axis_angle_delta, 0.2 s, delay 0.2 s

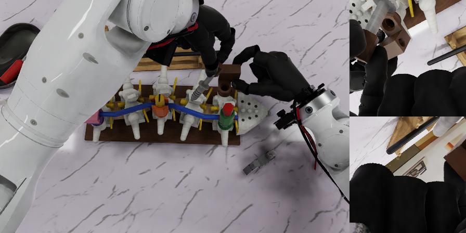R 472 -115 95, 3 99 -16, -100 3 -1, 18, tips -12 -129 205, -5 -150 197, -24 -125 103, -9 -127 94, 10 -120 89. L 441 -66 178, -58 -42 -70, 81 -24 -53, 14, tips 1 149 191, 4 161 184, -15 136 94, 0 135 82, 16 127 79. Camera 151 -2 700, 35 2 -93, 0 -100 -2

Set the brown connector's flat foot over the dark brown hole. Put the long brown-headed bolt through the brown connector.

right position: 0.1 -0.2 -0.8; rotation: 0.76 -0.64 -0.02 1.4; gripper: 0.0; thumb: 0.0 0.0 0.0; index: 0.0 0.0 0.0
left position: 0.1 -0.1 0.1; rotation: -0.84 0.03 0.53 0.2; gripper: 0.0; thumb: -0.1 0.0 0.0; index: 0.0 0.0 0.0
